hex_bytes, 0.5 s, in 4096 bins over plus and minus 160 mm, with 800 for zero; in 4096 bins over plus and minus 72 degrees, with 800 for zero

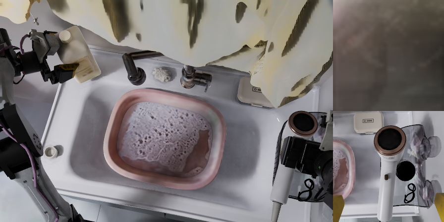R 315 753 156, 10 88 46, 97 0 -22, 94. L -271 907 468, 85 34 41, 44 0 -90, 81. Camera 1085, 0 95 31, 100 0 0

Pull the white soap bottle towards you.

8008008008008008000007A87FC81D8008008008E3
